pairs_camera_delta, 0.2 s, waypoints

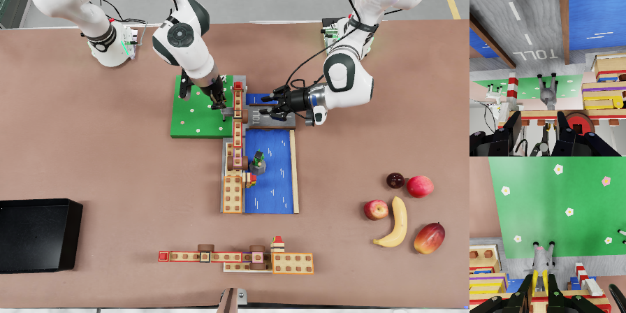R -44 -194 1018, 25 30 92, 2 -95 31, 21. L 106 -185 1022, -84 4 54, -17 93 -33, 47. Camera 1047, -2 -33 -94

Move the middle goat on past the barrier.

R: position x=-26 y=-2 z=-8 rotation rx=-1.5 ry=+0.1 rz=+0.0 grip=-21 | L: position x=+0 y=+0 z=+0 grip=-1
